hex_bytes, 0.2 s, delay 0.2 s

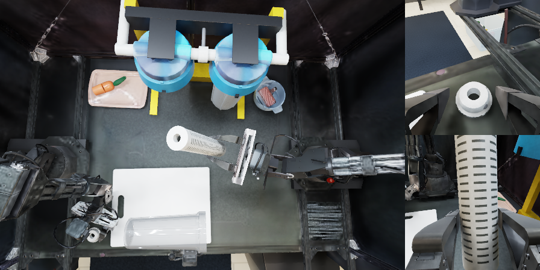R 55 608 54, -96 7 26, 26 -11 96, 48. L -343 829 -239, -32 50 -81, -92 3 38, 60. Camera 856, 5 99 14, 100 -5 0

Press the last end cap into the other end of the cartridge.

8008008008008008008457DF7FD818800800800000
